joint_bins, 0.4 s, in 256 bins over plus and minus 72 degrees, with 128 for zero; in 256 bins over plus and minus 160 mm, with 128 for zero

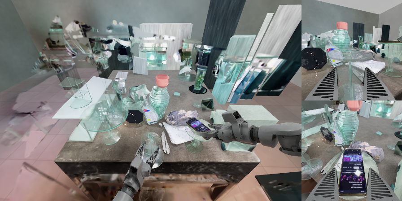R joints -85 -66 22 -125 59 -38 10, 511 -271 193, 65 40 -65, 52 -86 -1, 92. L joints 76 17 26 -89 -4 -27 5, 471 24 99, 91 -40 -9, -40 -92 0, 78. Base. Camera 57 24 725, 81 0 -59, 0 -100 -1

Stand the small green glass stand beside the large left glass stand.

112 140 150 110 129 119 122 199 128 133 122 119 121 137 123 77 128 128 128
